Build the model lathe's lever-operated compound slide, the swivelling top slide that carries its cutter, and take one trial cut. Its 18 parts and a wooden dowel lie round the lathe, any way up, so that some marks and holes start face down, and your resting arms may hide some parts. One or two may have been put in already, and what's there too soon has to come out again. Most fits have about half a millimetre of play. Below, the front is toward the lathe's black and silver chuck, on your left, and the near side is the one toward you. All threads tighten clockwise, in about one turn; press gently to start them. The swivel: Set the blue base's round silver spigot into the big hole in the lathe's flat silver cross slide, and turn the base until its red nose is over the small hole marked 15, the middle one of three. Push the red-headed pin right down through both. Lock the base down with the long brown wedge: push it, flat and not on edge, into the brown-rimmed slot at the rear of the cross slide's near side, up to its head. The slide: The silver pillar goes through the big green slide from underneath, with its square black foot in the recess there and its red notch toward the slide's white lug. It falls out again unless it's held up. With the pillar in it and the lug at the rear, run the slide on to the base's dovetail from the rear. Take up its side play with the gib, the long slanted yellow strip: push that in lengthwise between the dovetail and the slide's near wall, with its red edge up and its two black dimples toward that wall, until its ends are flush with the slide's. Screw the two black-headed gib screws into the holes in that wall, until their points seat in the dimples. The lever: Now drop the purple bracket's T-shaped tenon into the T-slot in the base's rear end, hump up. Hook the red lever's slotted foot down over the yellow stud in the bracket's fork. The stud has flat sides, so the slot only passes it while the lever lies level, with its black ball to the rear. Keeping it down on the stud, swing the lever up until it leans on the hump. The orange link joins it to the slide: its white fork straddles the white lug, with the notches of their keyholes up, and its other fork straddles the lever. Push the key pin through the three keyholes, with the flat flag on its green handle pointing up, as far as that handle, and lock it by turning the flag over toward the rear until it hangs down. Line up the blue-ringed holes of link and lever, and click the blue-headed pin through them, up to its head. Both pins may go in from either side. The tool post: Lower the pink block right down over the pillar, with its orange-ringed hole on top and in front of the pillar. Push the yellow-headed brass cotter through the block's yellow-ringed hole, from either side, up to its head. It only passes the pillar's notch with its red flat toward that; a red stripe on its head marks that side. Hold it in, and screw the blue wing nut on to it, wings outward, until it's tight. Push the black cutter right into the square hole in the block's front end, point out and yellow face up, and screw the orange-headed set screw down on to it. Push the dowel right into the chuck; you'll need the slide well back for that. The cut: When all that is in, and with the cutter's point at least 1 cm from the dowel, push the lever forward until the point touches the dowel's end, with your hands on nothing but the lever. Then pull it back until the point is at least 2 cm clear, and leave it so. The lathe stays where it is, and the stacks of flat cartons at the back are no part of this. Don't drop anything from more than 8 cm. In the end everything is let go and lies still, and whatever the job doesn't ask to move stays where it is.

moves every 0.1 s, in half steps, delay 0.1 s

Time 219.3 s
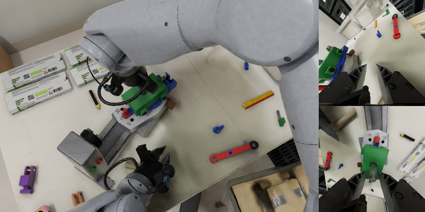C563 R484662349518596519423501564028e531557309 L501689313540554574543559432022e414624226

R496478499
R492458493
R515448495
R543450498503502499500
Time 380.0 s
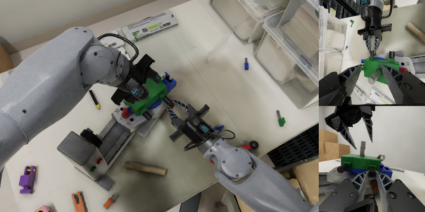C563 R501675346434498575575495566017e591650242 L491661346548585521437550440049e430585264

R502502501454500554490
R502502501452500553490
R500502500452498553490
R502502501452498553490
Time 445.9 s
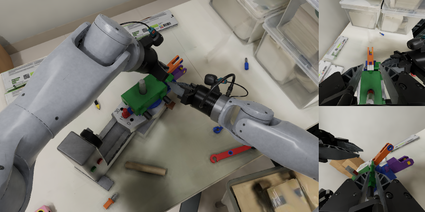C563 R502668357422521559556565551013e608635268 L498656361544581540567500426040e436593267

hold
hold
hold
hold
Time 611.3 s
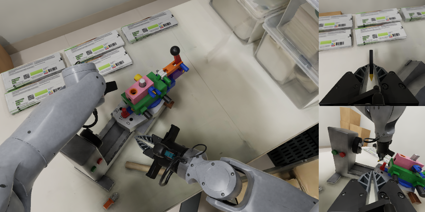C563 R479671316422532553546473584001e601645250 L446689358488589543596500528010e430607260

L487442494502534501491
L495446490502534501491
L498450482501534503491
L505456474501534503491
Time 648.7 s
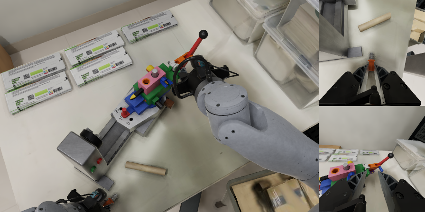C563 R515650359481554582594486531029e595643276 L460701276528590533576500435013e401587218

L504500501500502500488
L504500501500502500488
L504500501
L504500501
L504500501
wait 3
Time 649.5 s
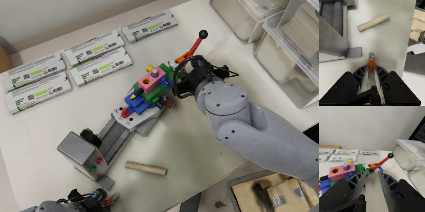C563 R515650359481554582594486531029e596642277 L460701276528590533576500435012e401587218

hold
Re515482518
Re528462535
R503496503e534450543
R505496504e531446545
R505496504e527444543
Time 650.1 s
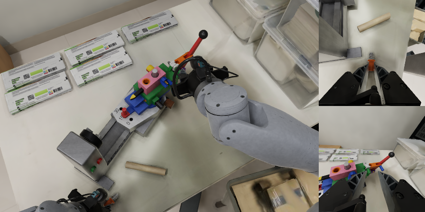C563 R515651358480554582594487531029e600636283 L460701276528590533576500435012e401587219

R503494503e523442544
R502494505e519440543
R502492505e515438541
R502492505e511436540
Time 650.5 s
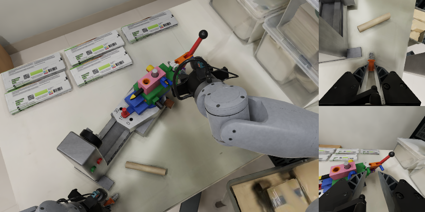C563 R515651358480555581594487532029e604624291 L460701276528590533576500435012e401587219

R502490505e508434539
R502490507e504432537
R502488507e501432534
R501486509e497432533
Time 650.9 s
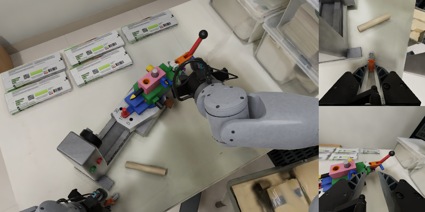C563 R515652358481555581594486532029e606611298 L460701276528590532576500435012e401587219

R501484509e494430530
R499482510e490430528
R497482509e484430526
R495480509e481430525
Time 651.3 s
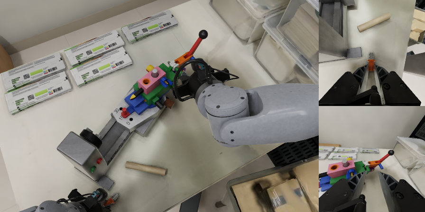C563 R516652358482556581594486531029e604598304 L460701276528590532576500435012e401587219

R493480508e477430524
R491480507e474430521
R490482505e468432519
R490484505e465432515
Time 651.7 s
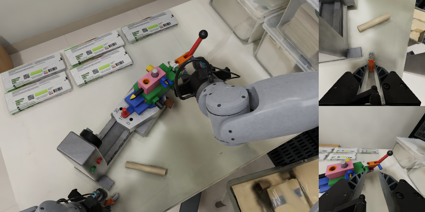C563 R517652359482555582594486530029e600584309 L460701276528590532576500435012e401587219

R490488503e463434515
R491490501e460436511
R491490501e461442508
R492492499
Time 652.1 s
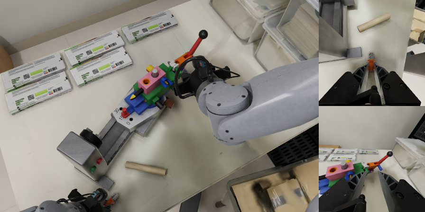C563 R516651359482554582594486530029e593573311 L460701276528590532576500435012e401587219

R494494500
R494498498
R495498496
R495498496
R497500497
R496500499
R496500499
R496500499
R497500497
R497500497
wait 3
R496498499499486491500 L505480504501506503490
R496496501496472482500 L509462505505512504490
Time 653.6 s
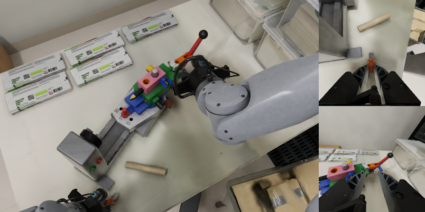C563 R515650359480554581593484533029e592569311 L460701276528590532575500434012e401586219

R500490506496470480500 L518456510511524506490
R501486509500472481500 L522460510514530507490
R501486509500470481500 L525464513516532508490
R500488511498470480500 L530466512514534509490
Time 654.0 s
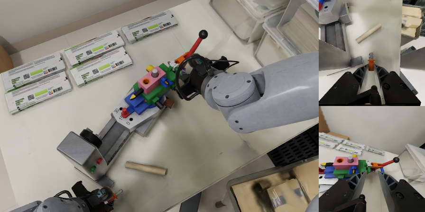C563 R514650358470561574579472555029e597565306 L464693279529589535562510422012e402582219

R502486513498472480500 L530466512514534509490
R500486513500472481500 L530464512516534510490
R500486511500470481500 L530466512516534510490
R501488509498470480500 L531466515516534510490
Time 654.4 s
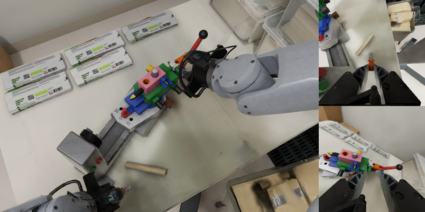C563 R513649359463567564559463572029e600561302 L470686282532587537540523411012e403576222

R502486511499470478500 L528466518518534510490
R500488513501470479500 L527466520518534510490
R500488513501470479500 L524468521518534510490
R503490510499470478500 L524468523518532510490
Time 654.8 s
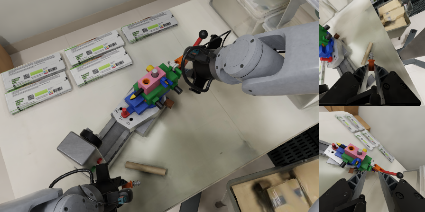C563 R513648359460574554535458584029e599556300 L475679286535585540515537408012e406571227

R502490511499470478500 L521468526517532512490
R502490511500470477500 L522466529519532513490
R500490511502470477500 L519466532519532513490e514478515
R500490511501470479500 L517468531519532513490
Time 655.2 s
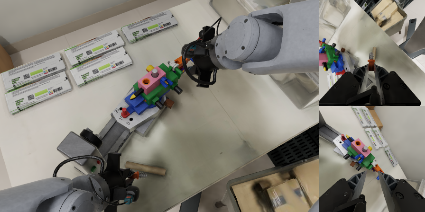C563 R513647359461581543507456590029e593549299 L479672291538582542490549413012e409565231

R501492509499470478500 L515468535521530512490
R501492509499470478500 L516470533519532513490
R499494508499468478500 L513470534519532513490
R499494508499468478500 L512470538521530514490
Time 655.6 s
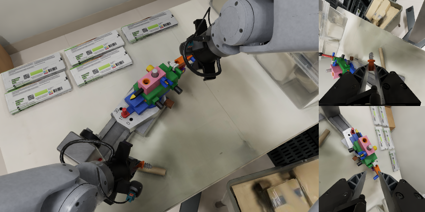C563 R513646360465588533480459589029e585543300 L483666298541580545466558426012e412560234

R497494508499468478500 L510472537521530514490
R495492507499468478500 L511470536521530514490
R495494507497470478500 L510470537523528514490
R495494507499470478500 L512472538522528516490
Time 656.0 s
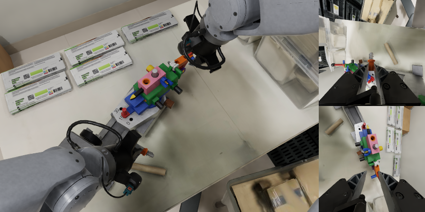C563 R513645361472593523453466582029e577540301 L485660305543577547446564445012e416556237

R496496505509446480500 L510474537520528515490
R497498503517424481500 L510472539523530514490
R501502503519420481500 L509472541523528514490
R501502503521420482500 L507476541522528516490
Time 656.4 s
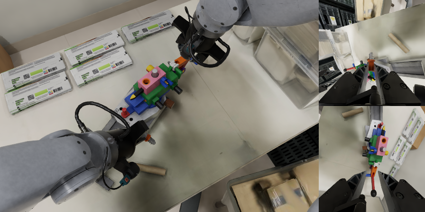C563 R513644361477595520418470549029e570538301 L487655313545574550430564469012e420552240

R502500501520420484500 L509476541522528516490
R501500498519420483500 L509476541522526516490
R498498499519420483500 L508478543522526516490
R496498499519420483500 L506480542522528516490
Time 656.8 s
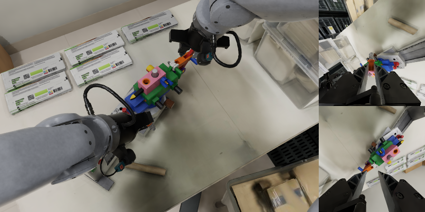C563 R514644362478595520403480488029e569538300 L488650322547571552419558495012e424549243

R494500498518420485500 L504482544524528517490
R495500496518418485500 L503486546524526517490
R496502494518420485500 L501490545522524516490
R496502494516420484500 L501492547522524516490
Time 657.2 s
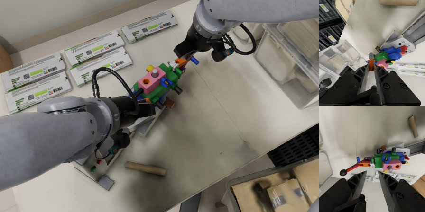C563 R514644362478595521427499431029e571539301 L490646331550568554414546521012e429548247

R496502494516420484500 L497498545524524517490
R494500498518420485500 L497502545524524517490
R494500498518420485500 L495506545522524516490
R499500497519420483500 L494506547524522517490
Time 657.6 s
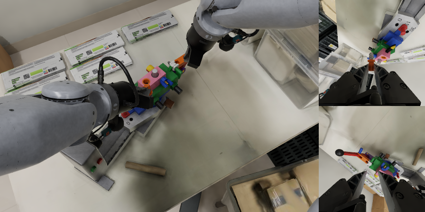C563 R513644362477595521481517403029e572539301 L490645340552564556415530544012e433550252

R501498498517424483500 L494508542522520516490
R501498498516436484500 L497508533518518515490
R500498500512450489500 L496508528515514512490
R501500498507462492500 L497510520512510508490
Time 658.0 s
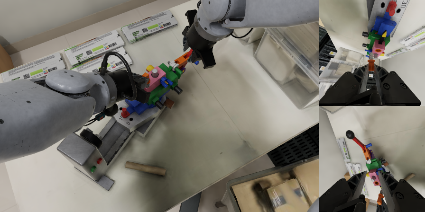C563 R513644362477595521534528410029e569537300 L489646348553561559420512559012e436552256

R502500501507470492500 L497512516508508507490
R499498502506476494500 L498510512504506506490
R500498500506480496500 L499508510505506504490
R500498500505482498500 L499508508505506504490
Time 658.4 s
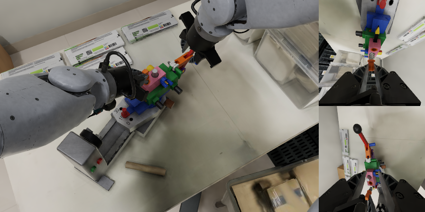C563 R513644362477595520554530421029e567536299 L488648352554560559423505564012e438554259

R500498500503482497500 L499508508505504504490
R500500500504484495500 L499506508505504504490
R499500502506484496500 L497508508503504503490
R497500501512454491500 L499506504
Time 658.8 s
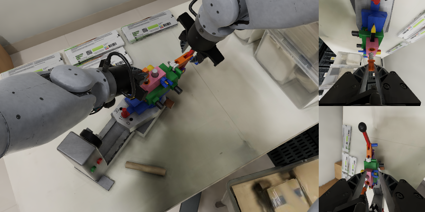C563 R513644362477595520564530429029e567536299 L488649354554560559426501567012e439556260

R498500499516426484500
R500498500510456489500
R499498502503492497500
hold
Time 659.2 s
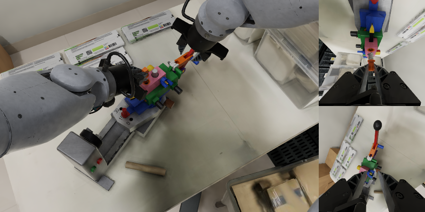C563 R513644362477595520586529457029e565535298 L488649354554560559426500567012e439556260

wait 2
L501506498
L503512499
L501514498
L500510500
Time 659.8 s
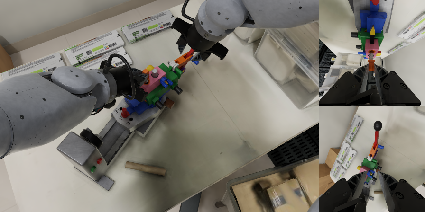C563 R513644362477595520586529457029e565535298 L489651354554560559426500567012e439557261

L497508501
L499508502
L499508502
L499508502
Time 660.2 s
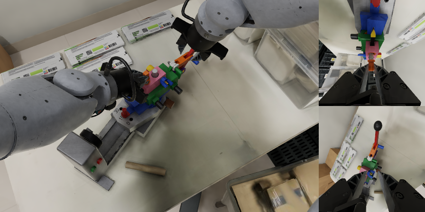C563 R513644362477595520586529457029e565535298 L489652354554559559426500567012e439558262

L498510499
L498512499
L498508499
L498506499
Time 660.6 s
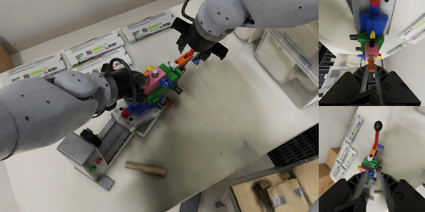C563 R513644362477595520586529457029e565535298 L489653354554559560426500567012e439559262

L498506499
L499506497
L499506497
L499506497
L499506497
L499506497
L499506497
L499506497
L499506497
L501506498
L501506498
L499506497
L499506497
L501504498497500501514
L501502498497500501512
L500500500500500500509
L499496502
